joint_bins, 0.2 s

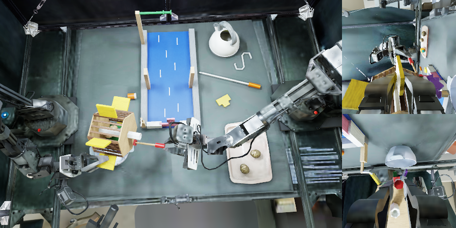R joints 27 11 21 -80 30 102, -149 39 148, 11 83 -54, -99 16 4, 13. L joints -83 5 62 -84 -91 116, -185 223 180, 1 -100 3, 6 -3 -100, 7. Camera -316 27 970, 32 -1 -95, -6 -100 -1

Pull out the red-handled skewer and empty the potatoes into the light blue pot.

127 128 128 128 127 128 119 128 128 128 128 128 128 0
